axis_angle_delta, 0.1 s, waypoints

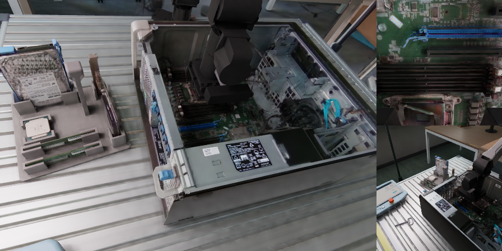R 299 154 54, -2 -1 -100, 56 -83 0, 31. Camera 751 198 476, -60 -5 -80, -32 93 18

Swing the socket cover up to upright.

position: -1.1 1.7 1.0; rotation: 0.61 0.75 0.26 0.4; gripper: 3.0
